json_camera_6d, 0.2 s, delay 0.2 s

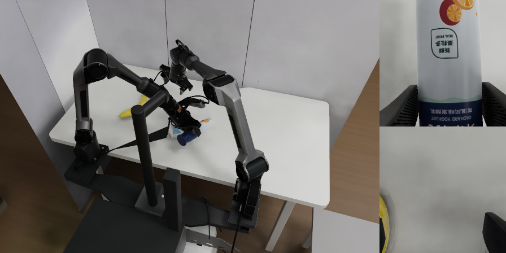R -66 -176 1361, -14 43 89, 79 59 -17, 79. L 14 21 1251, 50 58 65, 70 17 -70, 49. Camera 1030, 0 -68 -73
{"right": {"position": [-0.066, -0.176, 1.361], "rotation": [0.599, -0.681, 0.421, 0.789, 0.592, -0.165], "gripper": 0.079}, "left": {"position": [0.014, 0.021, 1.251], "rotation": [0.514, -0.798, 0.315, 0.697, 0.174, -0.696], "gripper": 0.049}}

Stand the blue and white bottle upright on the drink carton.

{"right": {"position": [-0.066, -0.175, 1.361], "rotation": [0.599, -0.680, 0.422, 0.789, 0.591, -0.167], "gripper": 0.080}, "left": {"position": [0.004, -0.004, 1.219], "rotation": [0.471, -0.814, 0.341, 0.621, 0.030, -0.783], "gripper": 0.042}}
